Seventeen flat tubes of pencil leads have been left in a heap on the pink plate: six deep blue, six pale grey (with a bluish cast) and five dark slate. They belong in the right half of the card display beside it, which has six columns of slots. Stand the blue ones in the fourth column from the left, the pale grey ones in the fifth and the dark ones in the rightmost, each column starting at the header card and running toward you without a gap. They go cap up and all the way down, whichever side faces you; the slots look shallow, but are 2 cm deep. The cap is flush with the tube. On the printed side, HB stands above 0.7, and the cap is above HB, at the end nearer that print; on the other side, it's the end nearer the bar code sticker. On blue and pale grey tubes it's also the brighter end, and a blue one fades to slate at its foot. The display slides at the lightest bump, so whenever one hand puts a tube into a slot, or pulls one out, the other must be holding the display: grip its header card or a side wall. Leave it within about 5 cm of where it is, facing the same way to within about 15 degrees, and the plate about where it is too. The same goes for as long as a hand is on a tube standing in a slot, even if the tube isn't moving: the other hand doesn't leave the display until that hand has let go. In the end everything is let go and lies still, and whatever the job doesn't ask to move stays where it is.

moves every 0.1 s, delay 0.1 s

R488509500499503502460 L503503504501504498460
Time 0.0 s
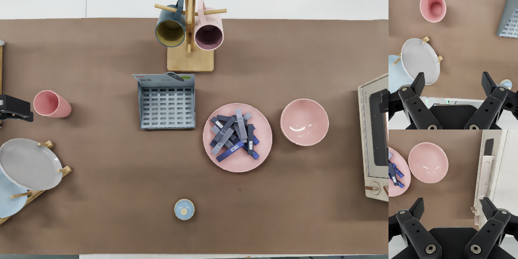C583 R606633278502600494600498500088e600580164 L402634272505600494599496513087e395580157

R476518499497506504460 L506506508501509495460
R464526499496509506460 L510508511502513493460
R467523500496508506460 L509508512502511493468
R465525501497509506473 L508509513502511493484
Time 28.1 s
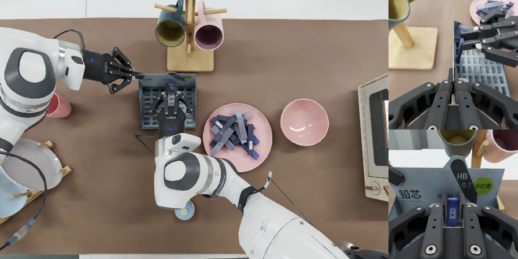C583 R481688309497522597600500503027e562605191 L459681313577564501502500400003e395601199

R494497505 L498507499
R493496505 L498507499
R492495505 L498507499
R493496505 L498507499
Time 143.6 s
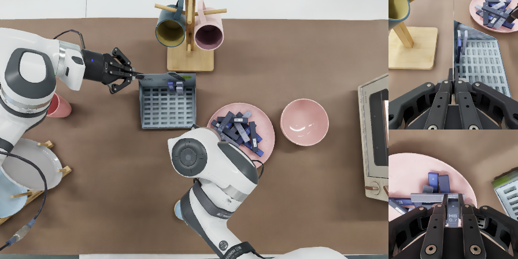C583 R514698270522596518419508559018e571589173 L459681313577564502502500400003e395601199

R494473488516518503490 L497506499
R495481486517518503490 L498506499
R496487486517518504490 L497506499
R496488487518518506490 L497506499
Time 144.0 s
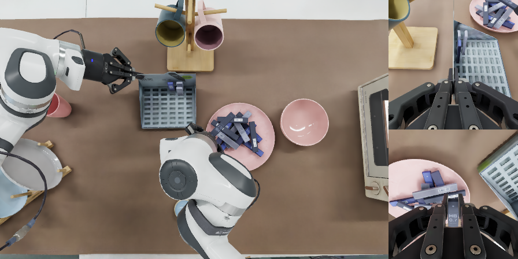C583 R510690269523593529432494573018e573587169 L459681313577564502502500400003e395601199

R497488489518518507490 L498506499
R498487490518518508490 L497506499
R498487490518517509490 L497506499
R498487490518517510490 L498506499
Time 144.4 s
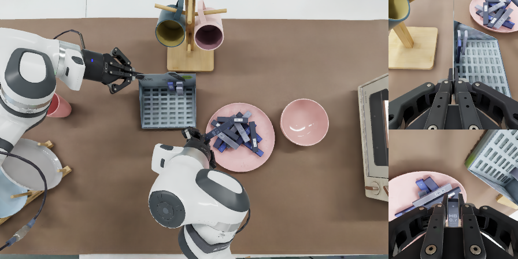C583 R506687268523588541449475582018e573586166 L459681313577564502502500400003e395601199

R498488490518517511490 L497506499
R498488490518516512490 L497506499
R497487490518516512490 L497506499
R497487490518515512490 L497506499
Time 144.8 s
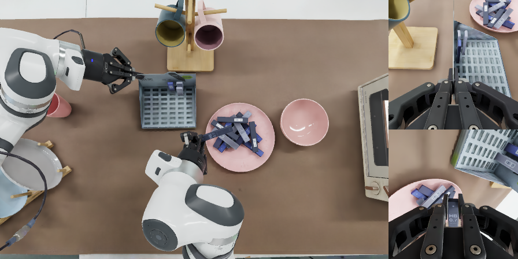C583 R502685267523581553468454583018e573585163 L459681313577564502502500400003e395601199

R497487490518515513490 L497506499
R498487490518515514490 L497506499
R499487491518514514490 L497506499
R499486491517514514490 L498506499
